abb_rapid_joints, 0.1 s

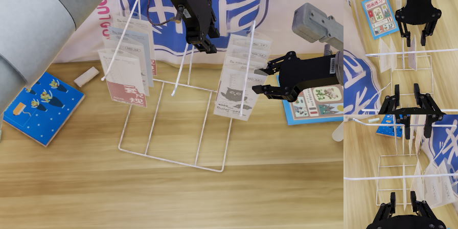R joints 59 53 -58 -85 40 25 62, 486 -110 255, 13 78 -61, 99 -17 0, 27. L joints -101 8 103 -44 -44 21 -80, 534 -10 311, -7 -43 -90, -99 17 0, 27. Camera 139 42 884, 40 2 -92, 4 -100 0
T_ROB_R: MoveAbsJ [59.2,52.7,-58.5,-84.9,39.5,24.8,61.6], vmax, fine, tool0;
T_ROB_R: g_MoveTo 27.2;
T_ROB_L: MoveAbsJ [-101.4,8.5,102.5,-43.8,-44.0,20.5,-79.6], vmax, fine, tool0;
T_ROB_L: g_MoveTo 26.5;

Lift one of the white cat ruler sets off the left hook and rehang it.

T_ROB_R: MoveAbsJ [59.6,52.5,-60.3,-85.3,40.6,24.6,60.0], vmax, fine, tool0;
T_ROB_R: g_MoveTo 26.2;
T_ROB_L: g_MoveTo 25.8;
